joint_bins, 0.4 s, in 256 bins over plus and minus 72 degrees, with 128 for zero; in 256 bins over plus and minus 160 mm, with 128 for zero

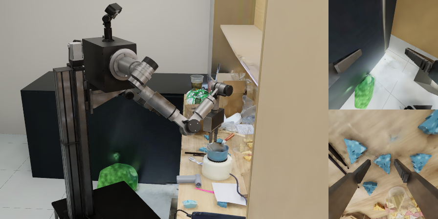R joints 134 -61 -102 -85 36 123 -106, 465 -415 27, 0 1 -100, 90 44 1, 51. L joints -80 -88 103 -100 16 45 -22, 590 401 -86, 72 2 -69, 3 -100 0, 92. Torso joints 620. Base. Head -39 39. Camera -661 -1771 852, 49 80 -34, 85 -52 0

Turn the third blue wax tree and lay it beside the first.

126 128 128 129 127 125 128 82 128 128 128 128 128 128 128 255 128 128 128 128 128 128
